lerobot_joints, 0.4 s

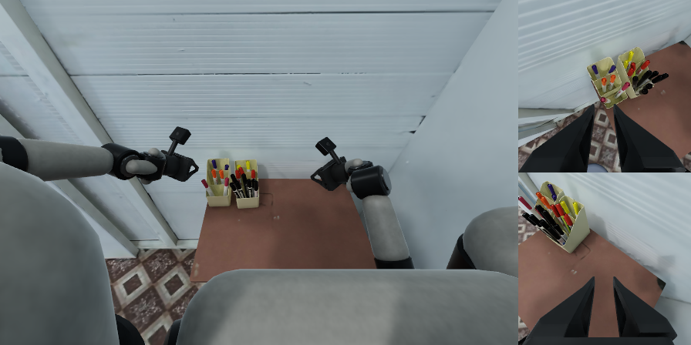R joints 16 14 -7 -143 -44 65 -69, 511 -131 196, 56 43 -71, 63 -78 2, 29. L joints -71 65 -94 -92 80 4 -5, 518 278 227, 64 -31 -71, -43 -90 0, 29. Torso joints 709. Base. Camera 63 58 671, 70 0 -72, 0 -100 0
{"right_j1.pos": 15.5, "right_j2.pos": 14.3, "right_j3.pos": -6.7, "right_j4.pos": -142.9, "right_j5.pos": -44.4, "right_j6.pos": 64.9, "right_j7.pos": -68.6, "right_grip.pos": 32, "left_j1.pos": -71.3, "left_j2.pos": 65.3, "left_j3.pos": -94.5, "left_j4.pos": -92.0, "left_j5.pos": 79.6, "left_j6.pos": 3.6, "left_j7.pos": -5.0, "left_grip.pos": 32, "t1.pos": 708.9, "forward.pos": 0.0, "left.pos": 0.0, "turn_left.pos": 0.0}

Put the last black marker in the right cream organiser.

{"right_j1.pos": 15.6, "right_j2.pos": 14.2, "right_j3.pos": -6.6, "right_j4.pos": -143.1, "right_j5.pos": -44.3, "right_j6.pos": 65.2, "right_j7.pos": -68.9, "right_grip.pos": 33, "left_j1.pos": -71.3, "left_j2.pos": 65.3, "left_j3.pos": -94.5, "left_j4.pos": -92.0, "left_j5.pos": 79.6, "left_j6.pos": 3.6, "left_j7.pos": -5.0, "left_grip.pos": 33, "t1.pos": 708.9, "forward.pos": 0.0, "left.pos": 0.0, "turn_left.pos": 0.0}
